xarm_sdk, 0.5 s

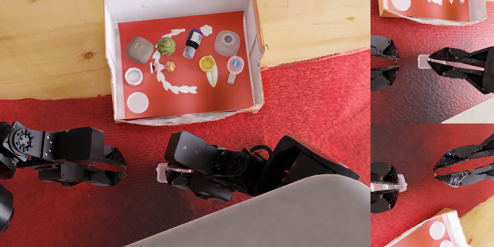R 291 33 32, 23 53 -82, 91 -40 -1, 7. L 297 125 50, -8 -57 -82, -99 14 0, 11. Camera 152 21 907, 25 -3 -97, -11 -99 0
right.set_servo_cartesian([290.6, 32.9, 32.0, -179.6, -35.3, 65.9])
right.set_gripper_position(61)
left.set_servo_cartesian([297.1, 124.7, 50.1, -179.9, -35.1, -98.2])
left.set_gripper_position(102)

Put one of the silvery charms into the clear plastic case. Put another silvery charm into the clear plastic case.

right.set_servo_cartesian([292.3, 31.1, 32.2, -179.8, -35.0, 66.2])
right.set_gripper_position(199)
left.set_servo_cartesian([297.5, 125.9, 49.7, -179.9, -35.1, -98.2])
left.set_gripper_position(0)
